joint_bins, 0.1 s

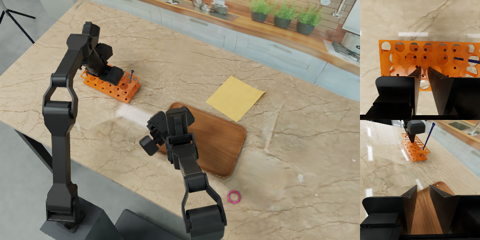R joints 37 110 64 10 -13 -27, 385 118 82, 49 67 -56, 87 -43 25, 25. L joints 23 136 122 -62 6 24, 485 414 50, 25 0 -97, -2 -100 -1, 10. Camera -89 -191 1036, 46 23 -86, 45 -89 0

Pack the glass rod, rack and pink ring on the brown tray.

130 143 133 160 126 151 80 128 128 128 128 128 128 0
